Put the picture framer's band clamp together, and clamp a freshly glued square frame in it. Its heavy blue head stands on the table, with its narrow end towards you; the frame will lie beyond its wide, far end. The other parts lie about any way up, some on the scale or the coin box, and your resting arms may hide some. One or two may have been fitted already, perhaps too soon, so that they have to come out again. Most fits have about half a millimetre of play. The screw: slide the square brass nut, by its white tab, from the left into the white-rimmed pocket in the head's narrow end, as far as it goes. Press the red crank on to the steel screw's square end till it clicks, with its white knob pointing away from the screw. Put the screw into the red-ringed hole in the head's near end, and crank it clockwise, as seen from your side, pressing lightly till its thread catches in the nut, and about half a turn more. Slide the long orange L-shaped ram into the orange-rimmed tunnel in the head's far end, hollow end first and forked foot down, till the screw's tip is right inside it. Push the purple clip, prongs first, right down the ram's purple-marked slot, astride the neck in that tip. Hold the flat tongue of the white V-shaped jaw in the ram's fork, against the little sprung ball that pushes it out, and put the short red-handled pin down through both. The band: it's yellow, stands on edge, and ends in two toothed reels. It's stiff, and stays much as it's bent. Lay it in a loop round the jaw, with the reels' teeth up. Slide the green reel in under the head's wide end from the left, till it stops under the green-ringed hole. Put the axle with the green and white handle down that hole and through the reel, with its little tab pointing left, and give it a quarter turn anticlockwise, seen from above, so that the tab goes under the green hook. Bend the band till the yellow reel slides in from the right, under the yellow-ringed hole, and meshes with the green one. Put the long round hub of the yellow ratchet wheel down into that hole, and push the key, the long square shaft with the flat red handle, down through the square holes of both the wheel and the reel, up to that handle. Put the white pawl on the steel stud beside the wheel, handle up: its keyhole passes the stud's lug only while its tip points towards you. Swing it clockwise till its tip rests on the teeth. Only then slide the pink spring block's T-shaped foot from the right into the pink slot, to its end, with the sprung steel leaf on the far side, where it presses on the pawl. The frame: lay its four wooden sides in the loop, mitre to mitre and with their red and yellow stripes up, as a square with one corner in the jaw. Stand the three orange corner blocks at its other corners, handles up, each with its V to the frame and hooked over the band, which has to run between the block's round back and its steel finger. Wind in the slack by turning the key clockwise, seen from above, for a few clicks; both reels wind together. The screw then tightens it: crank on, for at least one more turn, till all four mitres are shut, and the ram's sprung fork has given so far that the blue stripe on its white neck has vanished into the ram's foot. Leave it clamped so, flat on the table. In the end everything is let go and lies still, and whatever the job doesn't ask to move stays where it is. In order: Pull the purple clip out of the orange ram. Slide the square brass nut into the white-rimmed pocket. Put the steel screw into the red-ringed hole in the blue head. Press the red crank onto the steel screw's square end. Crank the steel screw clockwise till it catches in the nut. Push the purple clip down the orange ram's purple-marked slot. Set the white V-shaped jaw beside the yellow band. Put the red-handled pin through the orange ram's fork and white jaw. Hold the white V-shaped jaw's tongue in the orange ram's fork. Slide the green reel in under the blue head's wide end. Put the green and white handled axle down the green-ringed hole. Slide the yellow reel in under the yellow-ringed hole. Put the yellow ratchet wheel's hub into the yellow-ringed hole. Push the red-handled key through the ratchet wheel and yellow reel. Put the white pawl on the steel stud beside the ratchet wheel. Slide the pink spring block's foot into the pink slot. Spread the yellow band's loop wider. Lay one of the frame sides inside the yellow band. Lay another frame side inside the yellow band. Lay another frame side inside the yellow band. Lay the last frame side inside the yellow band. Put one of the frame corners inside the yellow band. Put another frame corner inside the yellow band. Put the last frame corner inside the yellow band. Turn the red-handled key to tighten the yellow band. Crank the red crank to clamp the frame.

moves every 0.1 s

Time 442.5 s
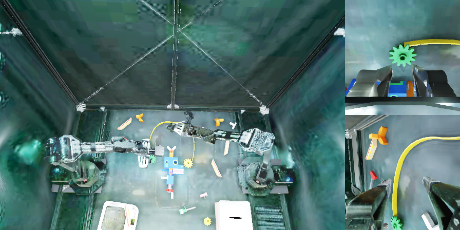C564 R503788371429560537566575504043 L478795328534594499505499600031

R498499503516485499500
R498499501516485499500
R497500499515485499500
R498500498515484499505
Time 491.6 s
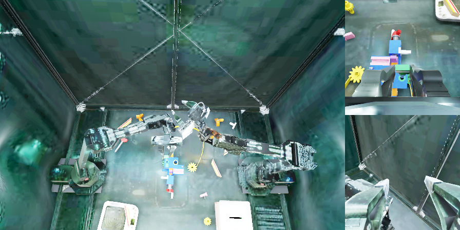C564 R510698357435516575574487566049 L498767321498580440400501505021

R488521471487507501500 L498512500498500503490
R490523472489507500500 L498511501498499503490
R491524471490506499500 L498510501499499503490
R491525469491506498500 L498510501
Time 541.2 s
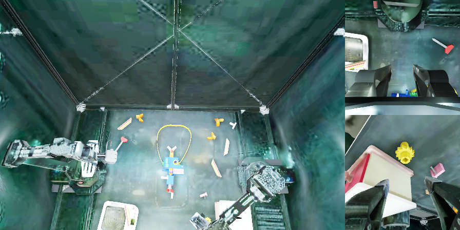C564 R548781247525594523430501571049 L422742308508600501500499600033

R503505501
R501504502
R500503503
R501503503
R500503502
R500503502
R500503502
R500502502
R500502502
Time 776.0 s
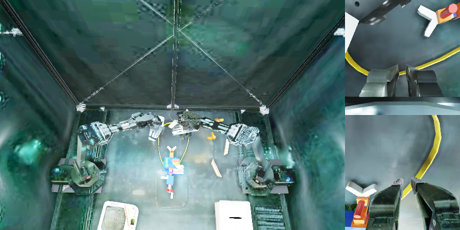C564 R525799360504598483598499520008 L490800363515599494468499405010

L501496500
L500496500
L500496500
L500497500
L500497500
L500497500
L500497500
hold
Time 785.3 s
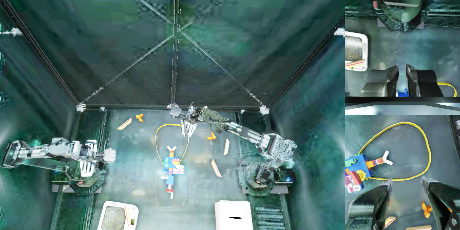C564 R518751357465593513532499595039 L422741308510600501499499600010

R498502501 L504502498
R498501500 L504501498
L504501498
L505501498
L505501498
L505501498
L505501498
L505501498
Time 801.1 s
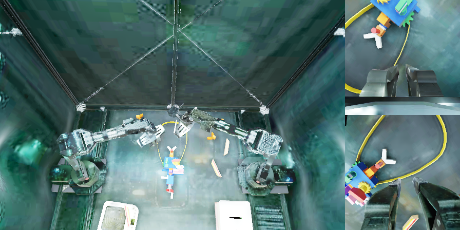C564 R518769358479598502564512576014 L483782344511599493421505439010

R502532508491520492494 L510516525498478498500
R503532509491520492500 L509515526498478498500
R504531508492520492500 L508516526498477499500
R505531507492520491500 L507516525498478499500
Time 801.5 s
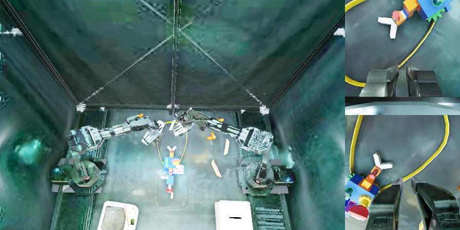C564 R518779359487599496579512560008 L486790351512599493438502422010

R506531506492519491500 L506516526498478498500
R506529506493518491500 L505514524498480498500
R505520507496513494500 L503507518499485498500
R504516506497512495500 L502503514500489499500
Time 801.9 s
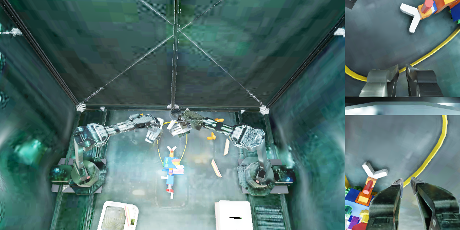C564 R520790359496599489591508540008 L487798359513599493459499409010

R504515506497511495500 L502500512500491498500
R505515506497511495500 L502500511500492498500
R505513506497509495500 L501498511500493498500
R503508505498506497500 L501495508500495498500
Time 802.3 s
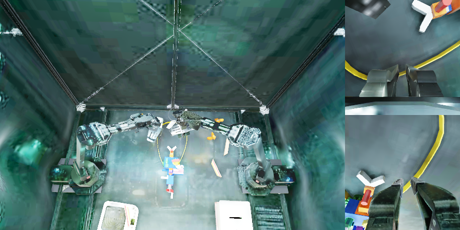C564 R521794359500599486595504531008 L488801361514599494466499406010

R503506505499506498500 L501492505500497498500
R503507505499506497500 L500491503
R503508505498507497500 L500490503
R504509505498507497500 L500490503
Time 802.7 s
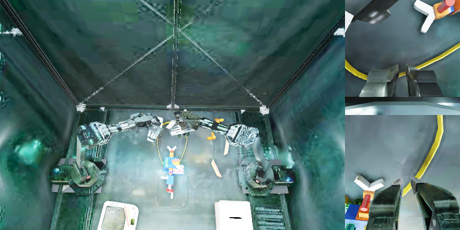C564 R522797359502599484597502526008 L488801362514599493468498405010

R504508506499506497500 L500490503
R503505505499504498500 L500490503
R502502505 L500490503
R502501505 L500490503
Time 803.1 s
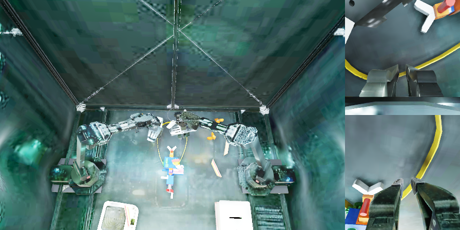C564 R522799359503598483598501522008 L488801362514599493468498405010

R502500506 L500491503
R502500506 L500491502
R501500505 L500493501
R502500505 L501494501
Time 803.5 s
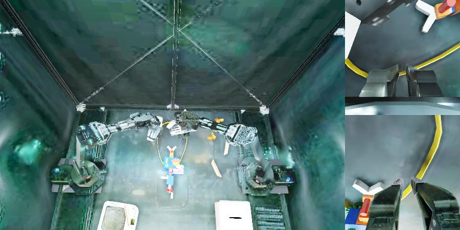C564 R522799359503598483598501522008 L488800362515599494469499405010

R502500505 L501495501
R502500505 L501495501
R502500505 L500495500
R502500505 L500495500
R502501504 L500496500
R501500503 L500496500
L500496500
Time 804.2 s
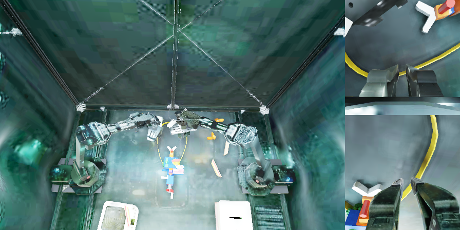C564 R523799360503598482598500520008 L488800363515599494469499405010

L500497500
L500498500
L500498500
L500498500
L500498500
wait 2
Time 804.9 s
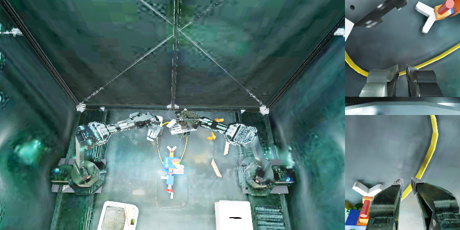C564 R523799360503598482598500520008 L488799363516599494469499405010

hold
R500507500 L500505500
R500514499 L500511500
R500518499 L500517500
R502520498 L498521499
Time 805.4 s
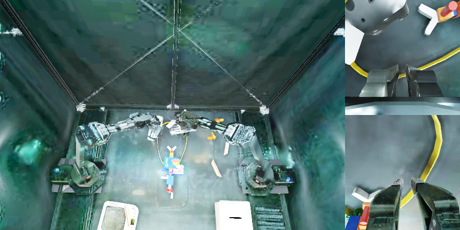C564 R522802361503599483598501520008 L489800363518598495469501405010

R503515497 L496520498
R507512497 L494520497499501503500
R510509496 L492519497499501503500
R511508496 L493518497
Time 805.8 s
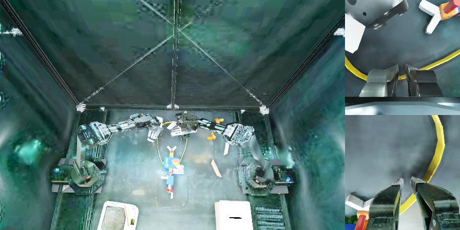C564 R523807360503598483598500519008 L489803363518598495469501405010

R510503497 L491515497
R510500498 L489513497
R511498498 L488511497
R512498497 L489509498
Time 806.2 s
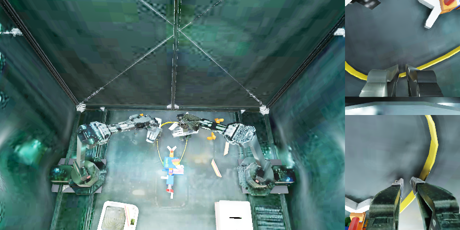C564 R525808360503598483598500519008 L487806363517598495469500405010

R510498498 L491506498
R508498499 L492505499
R506499499 L494505499
R505498499 L495505499
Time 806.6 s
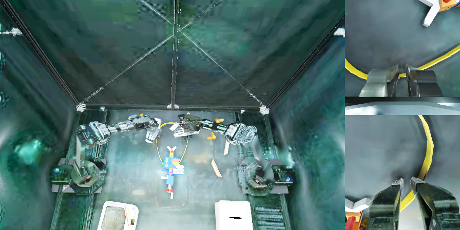C564 R527808359503598483598500519008 L486806362517598495469500405010

R505498499 L494505499
R505499499 L495505500
R504498500 L495505500
R504498499 L495505500
R504498500 L495505500
R504498500 L495505500
R504498500 L495504500
R504498500 L495504500
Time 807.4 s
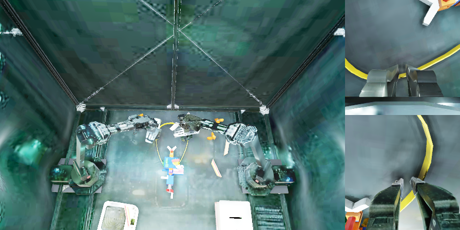C564 R527808359503598483598500519008 L485806362517598495469500405010

R504498500 L496504500
R504499500 L497504500
R502498500 L497504500
L497504500
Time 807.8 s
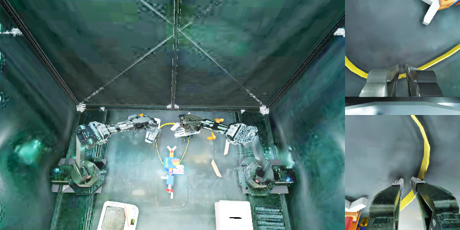C564 R528808359504598482598500520008 L485806362517598495469500405010

L498504500
L498504498
L498504498
L499504499
L499503499
L499503499
L500503499
L500503499
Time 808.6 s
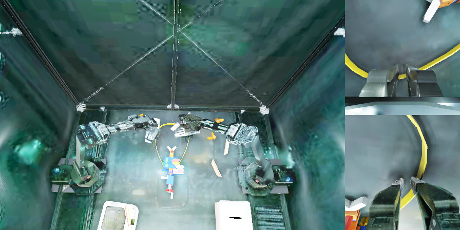C564 R528807359503598482598500520008 L484807362516599495469500405010

L500503499
L500503498
L500503498
L500503498
L500503498
L500503498
L501502499
L501502499
L501502499
L500501498
L503490499
L505478498
L507467496501504499500
L509460494502507498500
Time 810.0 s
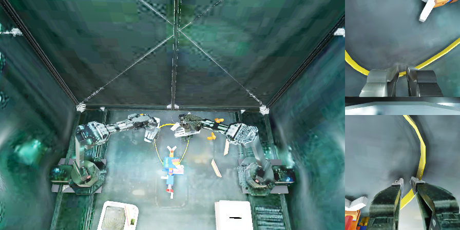C564 R528807359503598483598500520008 L484802362513599493467497406010

L507458486504513497500
L506459481504518497500
L504460477505521497500
L501464476504522497500
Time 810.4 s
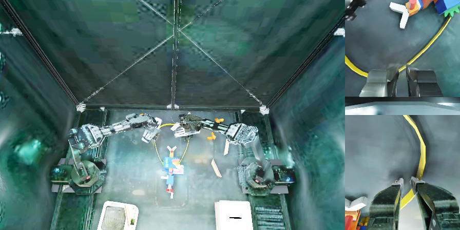C564 R528807359503598483598500520008 L484791356513599493448501415010

R499489500 L499465476504522497500
R497478500 L496468476504521498500
R493468502501498502500 L494470475504521498500
R489464503502496503500 L493472475504522498500
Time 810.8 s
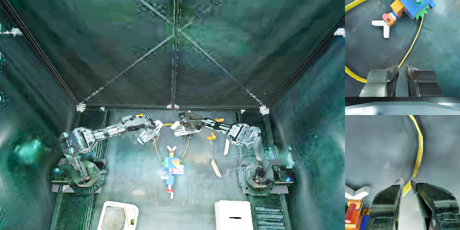C564 R528802359504598482598500521008 L482783349513599494430505429010

R488464502504490506509 L492473475504522498500
R487464501506485508509 L491474476504522499500
R487466499507482510511 L490475476503521499500
R486467497507481510507 L489476476503521499500
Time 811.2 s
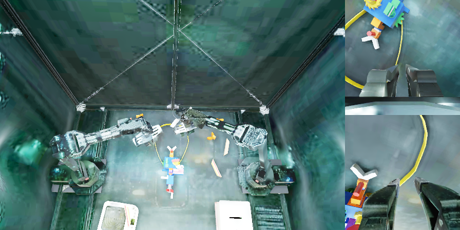C564 R525789361497599488592507537020 L478774341512599494412507453010

R487468497507481510509 L488477477504521499500
R487470497507482509506 L487478478504522499500
R488470497508482509507 L486478478503522498500
R488471496508481509505 L486479479503522498500
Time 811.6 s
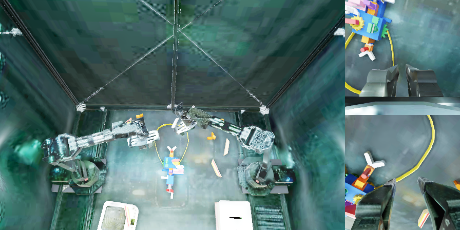C564 R523778361489599495581512557030 L473767334511599494403510479010

R489471495509481509507 L485480479503521499500
R490472495509481508505 L484481478504521499500
R491473494509482508507 L483481479504522499500
R492474493508481507505 L483482480503522499500
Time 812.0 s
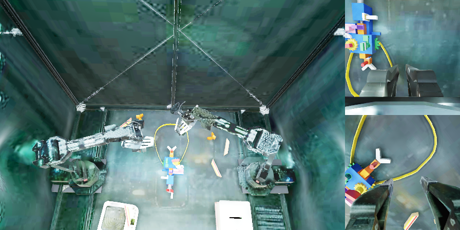C564 R520768360480598503565511575038 L467761327510599495401511505010

R493474493509482507500 L482484482503522499500
R493474493509482507500 L482485482503521499500
R493474492510482507500 L481485482504521499500
R494475492510482506500 L481485483504522499500
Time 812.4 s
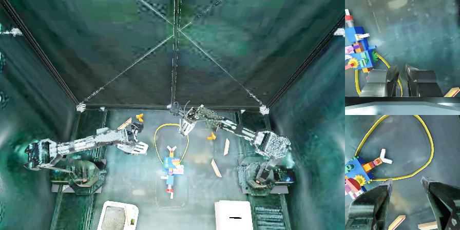C564 R519759360472595509549507587039 L461756323510599495405511528010

R494478492509484505500 L480487484503522500500
R494481492507487504500 L480488485503522500500
R495490494504492502500 L480488486503521500500
R495498495502496501500 L480489486503521500500
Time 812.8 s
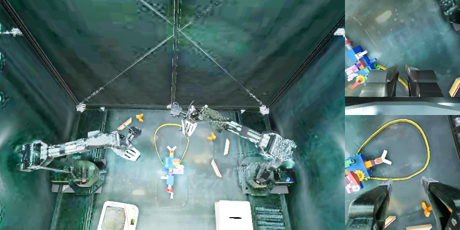C564 R519751358465593513534500594039 L453751317509600496417509556010

R495501496 L479490487503522500500
R495501496 L479490488503522499500
R495502495 L478491488503522500500
R495503495 L478492489503521500500
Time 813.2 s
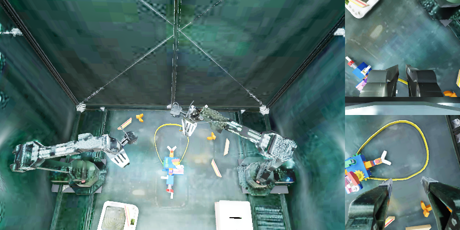C564 R519751358465593513534499594039 L445747313509600497435508576010

R495503495 L478493490503521500500
R495503496 L479493491503521500500
R495503496 L478494491503522500500
R495503496 L478495491503522501500
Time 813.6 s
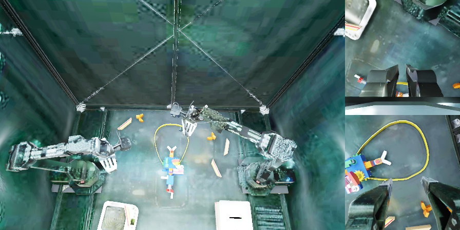C564 R519751358465593513534499594039 L436744310509600498457505590010

R495503496 L478495493503522501500
R495503496 L479497494503520501500
R496503496 L487498496502513501500
R498503498 L489499497502512501500
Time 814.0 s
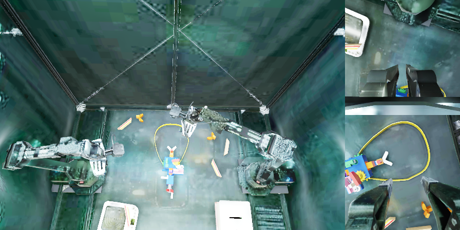C564 R518751357464592513533499594039 L429743309509600500477502597010

R499503499 L490499497502512501500
R499503499 L490499497502511501500
R499503499 L492500497501510501500
R499503499 L497501498501506501500
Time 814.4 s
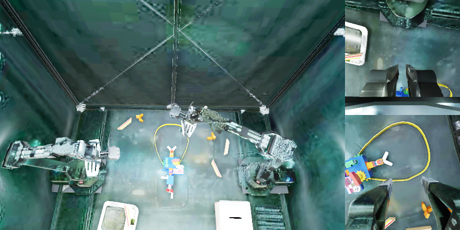C564 R518751357464592513533499594039 L425742308509600500489501599010

R499503499 L498501498501505501500
R499503499 L496500498501507501500
R499503499 L495500498501508501500
R499503500 L495500498501508501500
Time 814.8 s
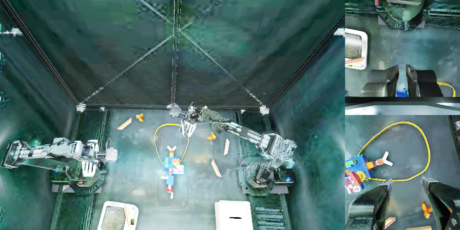C564 R518751357464592513533499594039 L423741308509600501496500600010

R499503500 L498501498501505501500
R499503500 L501501498500503502500
R499502500 L502501498
R499502500 L503501499
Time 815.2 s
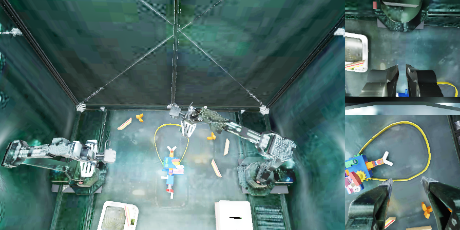C564 R518751357465593513533499594039 L422741308509600501500499600010

L503501499
L504501499
L504501499
L504501499
L504501499
L504501499
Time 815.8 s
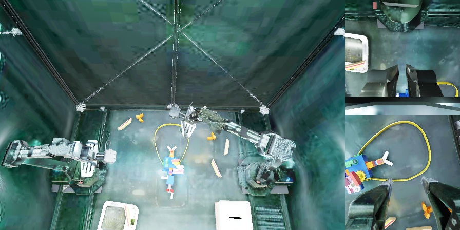C564 R518752357465593513533499594039 L422742308508600501500499600010

L503501499
L503500499
hold
hold
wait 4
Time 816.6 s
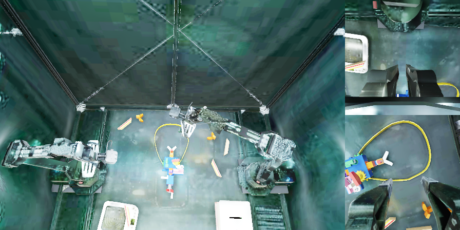C564 R518752357465593513533499594039 L422742308507600501500499600010

hold
hold
R495511508500505500486
R491522516500509500486
R489532522501512500483
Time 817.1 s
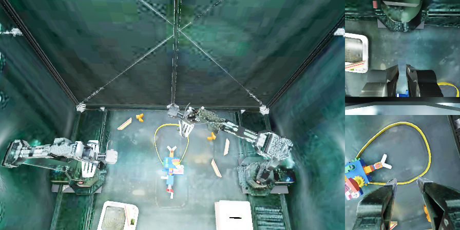C564 R516755359465593514537500593027 L423742308507600501500499600010

R490534524502513500490
R492532523502512500495
R494535522501512499492
R495537523501512499492
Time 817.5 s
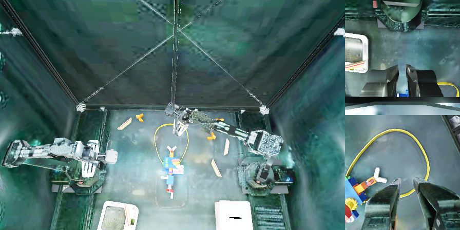C564 R511768366468592520551499586012 L423742308508600501500499600010

R497535523501512500500
R497535523502512500500
R499537523502512500500
R499536520501510500500
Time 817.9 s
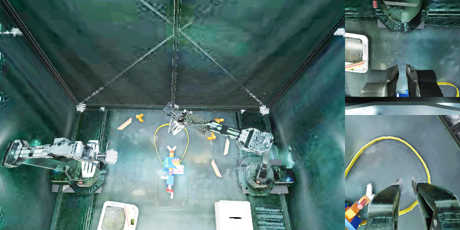C564 R508780372470592526562499578010 L423742308508600501500499600010

R500534519501510501500
R502532518501509501500
R503529516501508501500
R504525513501507500500
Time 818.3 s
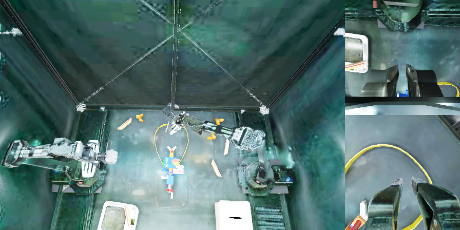C564 R506790377470591529569500572010 L423742308508600501500499600010

R506516510501505500500
R506513509501504500500
R506513508500504500500
R507513508500504499500
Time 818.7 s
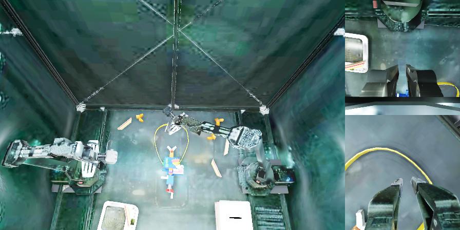C564 R506794378471591530572500569010 L423742308508600501500499600010

R507512507500503499500
R506510508500503500500
R506509508500503500500
R506509508500503500500
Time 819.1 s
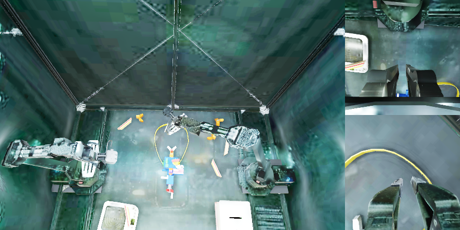C564 R506798379471591531573500568010 L423742308508600501500499600010

R507507507500503500500
R506504506
R506503505
R507503504
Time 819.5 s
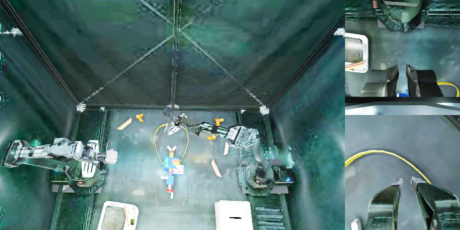C564 R506799379471591531574501567010 L423742308508600501500499600010

R507501504
R507501504
R507501505
R507501504
R507501504
R507501504
R507501504
R507501504
R506500504
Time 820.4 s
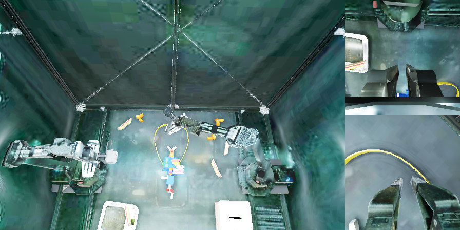C564 R507799380472591531574500567010 L423742308508600501500499600010

R503499503
R501497502
R500498501
R500498501
R500498501
R501498500
R501498500
